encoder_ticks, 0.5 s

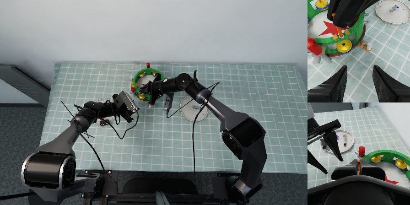R joints 33 121 -95 55 41 100, 386 106 157, 16 77 -62, 98 -19 2, 4. L joints -5 90 -42 -73 38 109, 327 148 114, 40 -59 -70, -83 -56 0, 39. Camera 36 50 851, 39 1 -92, 2 -100 0
2422,3425,969,2672,2519,3190,4,1996,3073,1575,1214,2481,3293,39

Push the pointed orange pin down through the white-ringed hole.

2421,3431,982,2695,2509,3167,0,1996,3073,1575,1214,2481,3293,39
